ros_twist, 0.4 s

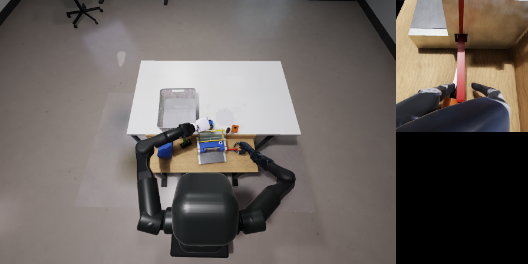R 435 -277 -47, -6 65 -76, 99 10 1, 25, tips -17 97 165, -19 141 179, -22 93 113, -40 97 114, -58 100 109. L 516 -24 162, 36 12 -93, 28 -96 -1, 0, tips -11 118 153, -11 146 160, 3 107 105, 22 112 108, 41 115 108. Camera 80 18 1116, 40 -1 -92, 0 -100 1

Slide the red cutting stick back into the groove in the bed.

right_twist: {linear: {x: 0.002, y: -0.001, z: 0.001}, angular: {x: -0.01, y: 0.00, z: 0.00}}
right_gripper: {position: 0.000}
right_thumb: {thumb_x: 0.000, thumb_y: 0.007, thumb_z: -0.003}
right_index: {index_x: 0.001, index_y: -0.024, index_z: -0.006}
right_middle: {middle_x: 0.000, middle_y: 0.000, middle_z: 0.000}
right_ring: {ring_x: 0.000, ring_y: 0.000, ring_z: 0.000}
right_little: {little_x: 0.000, little_y: 0.000, little_z: 0.000}
left_twist: {linear: {x: 0.000, y: 0.000, z: 0.000}, angular: {x: 0.00, y: 0.00, z: 0.00}}
left_gripper: {position: 0.000}
left_thumb: {thumb_x: 0.000, thumb_y: 0.000, thumb_z: 0.000}
left_index: {index_x: 0.000, index_y: 0.000, index_z: 0.000}
left_middle: {middle_x: 0.000, middle_y: 0.000, middle_z: 0.000}
left_ring: {ring_x: 0.000, ring_y: 0.000, ring_z: 0.000}
left_little: {little_x: 0.000, little_y: 0.000, little_z: 0.000}
